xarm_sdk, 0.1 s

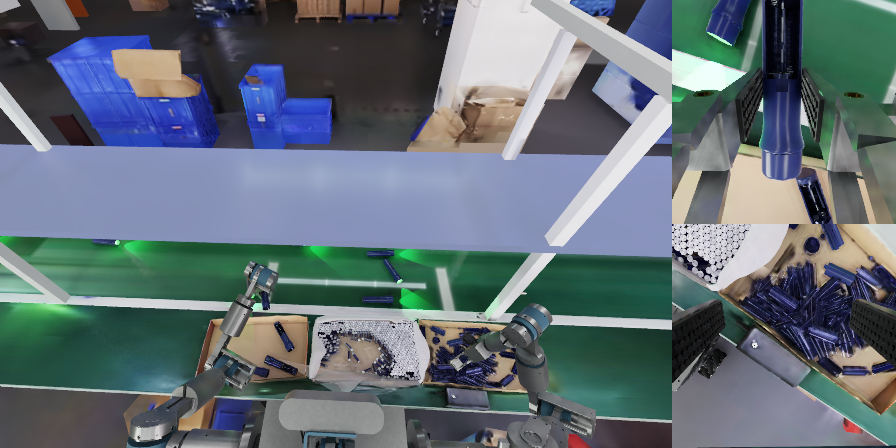R 334 -410 217, 20 6 -98, 59 -80 7, 92. L 609 344 91, 27 10 -96, 28 -96 -2, 28. Camera -58 -16 1302, 67 4 -74, 4 -100 -1
right.set_servo_cartesian([334.3, -409.7, 217.4, 175.7, -11.5, 37.4])
right.set_gripper_position(838)
left.set_servo_cartesian([608.5, 343.8, 90.8, -178.9, -16.5, 16.2])
left.set_gripper_position(256)

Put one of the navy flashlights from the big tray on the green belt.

right.set_gripper_position(843)
left.set_servo_cartesian([659.1, 344.9, 71.9, -179.5, -17.3, 7.3])
left.set_gripper_position(0)
